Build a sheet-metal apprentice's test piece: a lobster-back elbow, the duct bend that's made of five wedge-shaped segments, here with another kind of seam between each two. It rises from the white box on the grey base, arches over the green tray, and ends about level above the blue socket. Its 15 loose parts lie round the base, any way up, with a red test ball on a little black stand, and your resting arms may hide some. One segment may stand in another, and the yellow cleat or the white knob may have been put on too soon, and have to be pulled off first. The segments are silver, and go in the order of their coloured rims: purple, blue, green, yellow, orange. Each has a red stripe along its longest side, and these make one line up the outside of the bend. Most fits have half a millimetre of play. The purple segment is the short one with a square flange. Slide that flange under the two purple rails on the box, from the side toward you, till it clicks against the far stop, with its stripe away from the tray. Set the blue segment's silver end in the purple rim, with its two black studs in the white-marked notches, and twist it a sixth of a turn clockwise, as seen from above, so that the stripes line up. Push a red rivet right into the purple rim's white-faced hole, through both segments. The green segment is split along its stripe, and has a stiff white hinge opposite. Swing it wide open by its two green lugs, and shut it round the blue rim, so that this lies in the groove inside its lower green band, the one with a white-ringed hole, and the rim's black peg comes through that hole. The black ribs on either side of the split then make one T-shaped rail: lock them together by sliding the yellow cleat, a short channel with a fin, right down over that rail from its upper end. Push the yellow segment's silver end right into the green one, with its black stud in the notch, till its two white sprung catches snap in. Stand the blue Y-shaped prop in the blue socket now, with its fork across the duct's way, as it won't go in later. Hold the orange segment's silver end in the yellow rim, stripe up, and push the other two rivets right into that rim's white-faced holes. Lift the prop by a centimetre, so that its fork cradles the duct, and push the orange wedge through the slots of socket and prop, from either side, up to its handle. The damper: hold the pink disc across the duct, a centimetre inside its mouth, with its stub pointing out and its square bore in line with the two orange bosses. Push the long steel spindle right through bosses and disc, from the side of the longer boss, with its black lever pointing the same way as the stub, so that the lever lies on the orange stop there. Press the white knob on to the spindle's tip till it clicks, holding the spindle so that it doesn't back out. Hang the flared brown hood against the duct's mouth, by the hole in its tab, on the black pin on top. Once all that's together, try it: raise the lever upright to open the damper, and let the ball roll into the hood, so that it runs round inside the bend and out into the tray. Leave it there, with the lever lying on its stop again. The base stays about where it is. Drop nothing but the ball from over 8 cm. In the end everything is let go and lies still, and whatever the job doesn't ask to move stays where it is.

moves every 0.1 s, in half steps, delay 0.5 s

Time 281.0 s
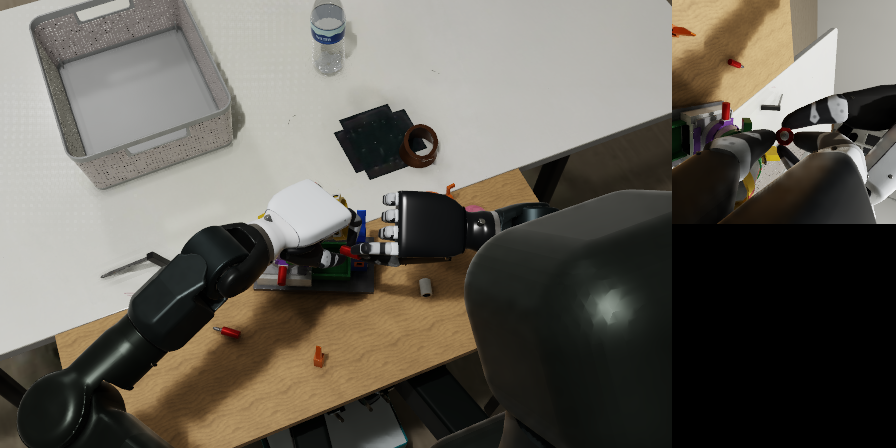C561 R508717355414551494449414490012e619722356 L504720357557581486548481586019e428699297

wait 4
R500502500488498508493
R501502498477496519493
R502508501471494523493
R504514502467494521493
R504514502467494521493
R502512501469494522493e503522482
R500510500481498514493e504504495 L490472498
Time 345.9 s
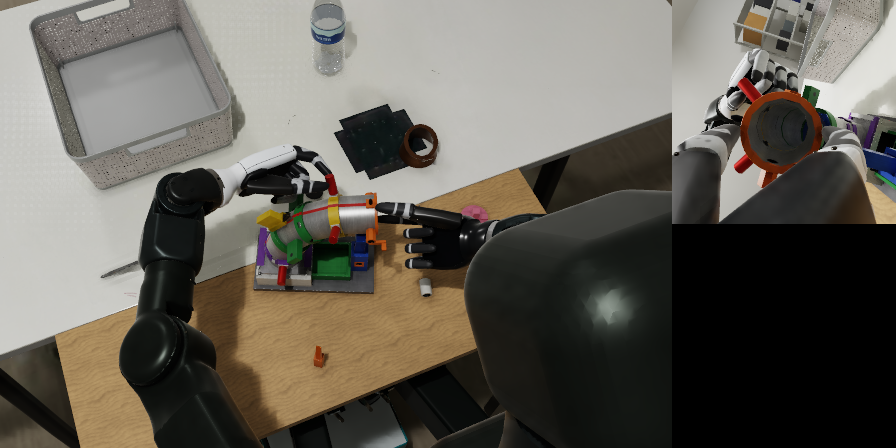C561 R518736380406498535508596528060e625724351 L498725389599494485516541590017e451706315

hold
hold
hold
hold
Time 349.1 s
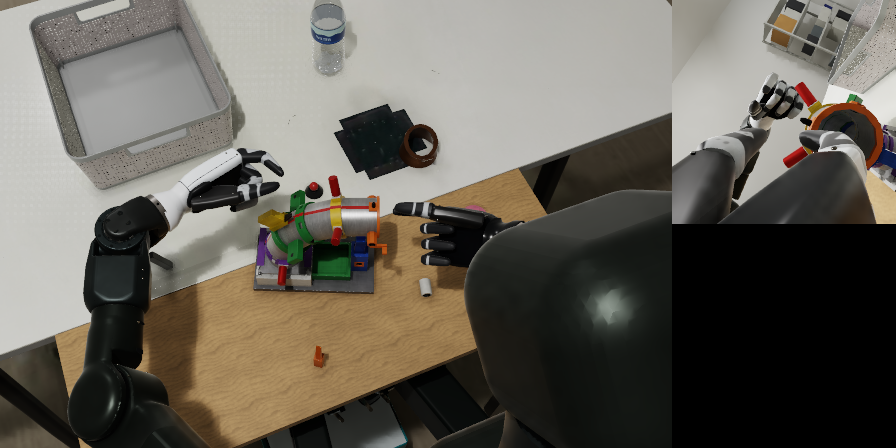C561 R523721375406484530498590543023e632719350 L479711378595469495514529594017e436712298

R476450475521490511500 L461504452502482484500
R474450470521488511500 L458512450502478486500
R472446463530486512500 L454506444505472483500
R477458467524488510500 L463504453503478488500
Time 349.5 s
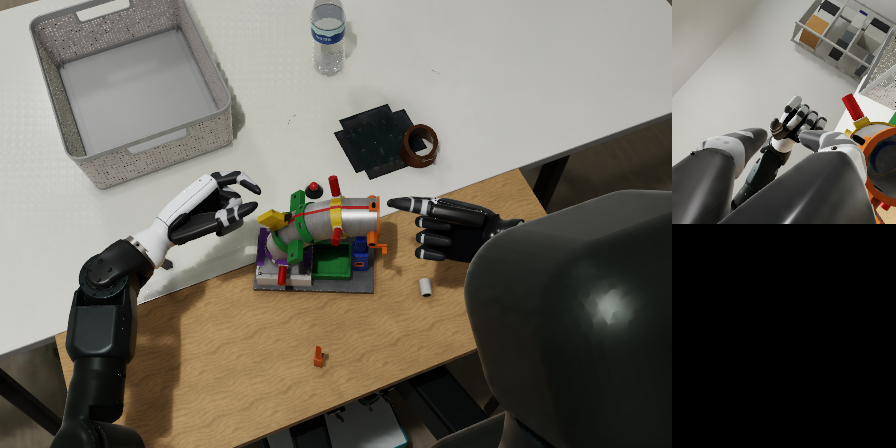C561 R520712372407473524491583556023e630720351 L473708371590457503508525597017e430719286

R476464464523486507500 L461514452500476489500
R472460458529484508500 L456508445503470486500
R476468464522488505500 L465508453502478490500
R477474462522488505500 L463518453499476491500
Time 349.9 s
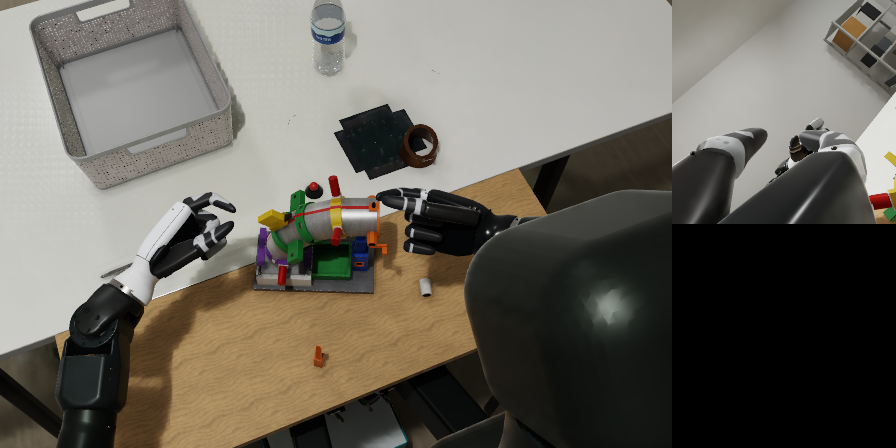C561 R515701367408461510479568570023e626720354 L465706361582444515494519598017e427725270

R474474453530484506500 L457512448502470490500e521530418
R477478460522486505500 L464510455501476492500e523528434
R477482460521486502500 L465520453500474494500
R476484453529484503500 L461518447502468494500
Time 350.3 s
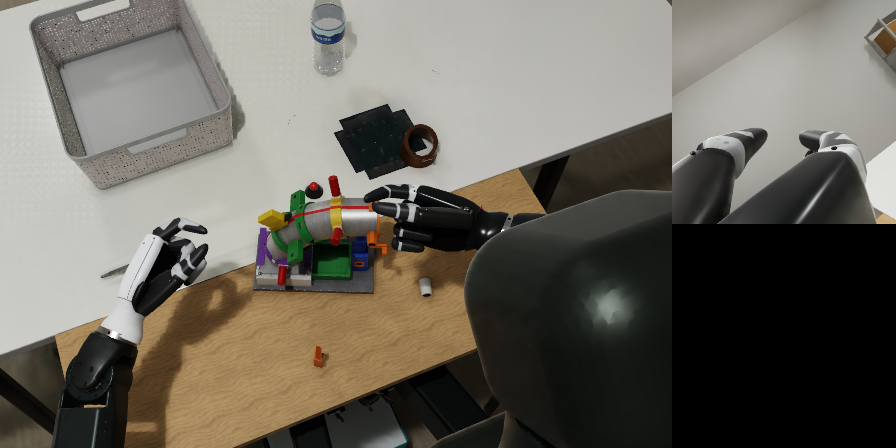C561 R511693361411455496469555577023e622719356 L457707352574438527480518596017e427730255

R478488463523486503500 L469516455500474496500
R478494463521486502500e478476517 L467522454498474499500e536526439
R478496454528484501500e476472521 L459520447500468500500e548532435
R483492463523486501500 L464518455502474496500
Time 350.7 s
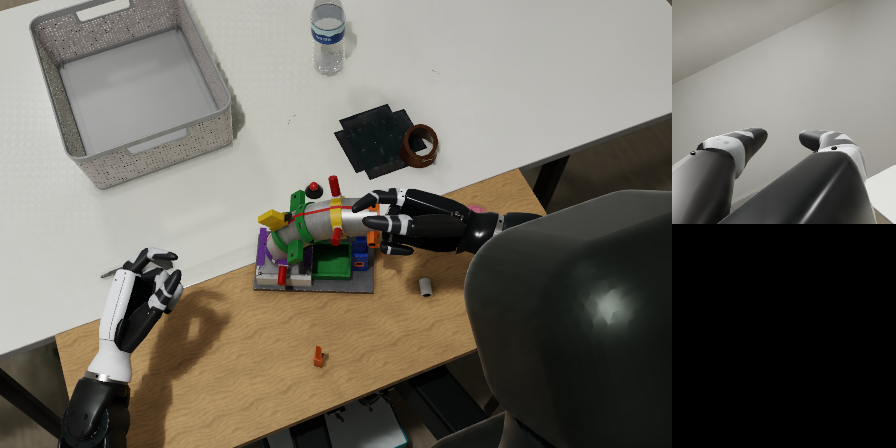C561 R508689354413454483461543582023e619718358 L450706345565434536465516592017e430733244

R482494465523488501500 L467528454498474499500
R481504457528484501500 L460526449499468502500
R483506463522486498500 L466522456499474502500e552528458
R482510469522488498500 L468534457497476503500e562536465
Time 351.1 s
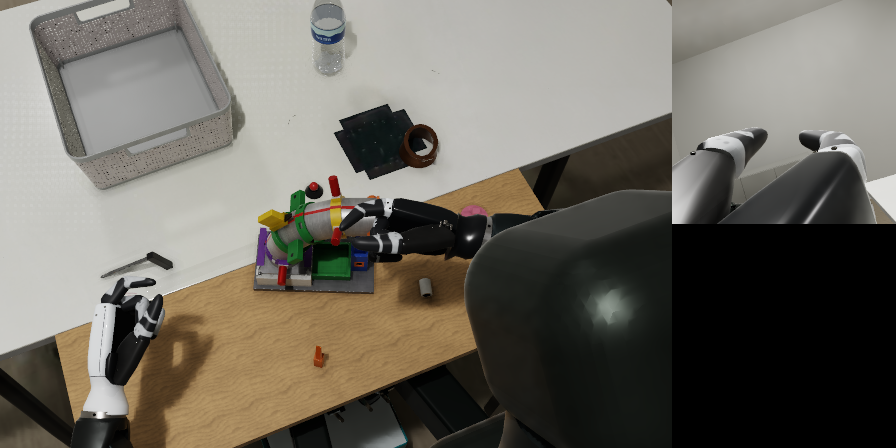C561 R504687344417458464451526583023e614716361 L441707335556431547446513583017e435737232

R483514463527486498500 L463540453498472504500
R482516465523486496500e476472516 L463540453499472502500
R481522462526482495500e473468517 L479528472498484499500
R481526457534480497500 L491516490498494499500e534522501
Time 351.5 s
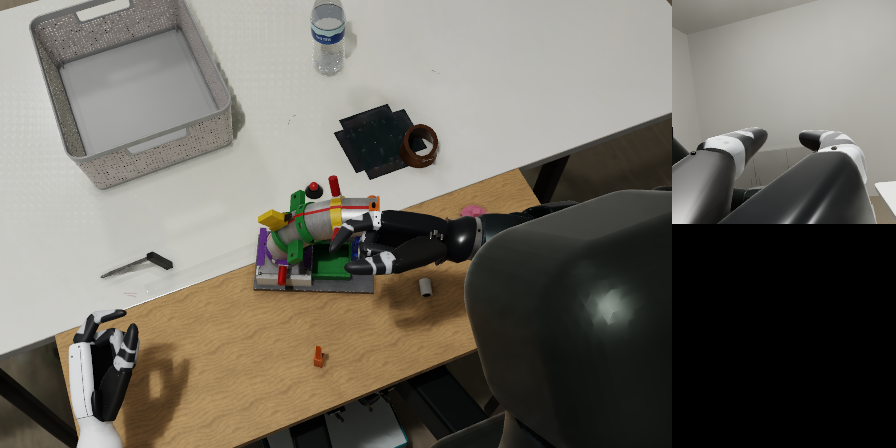C561 R502686338421462452444513582023e611713363 L436710328548432555433513573017e442740224

R481532457536478495500 L499506497e530524510
R483536456535478493500
R485542463535480493500
R485548468536480491500
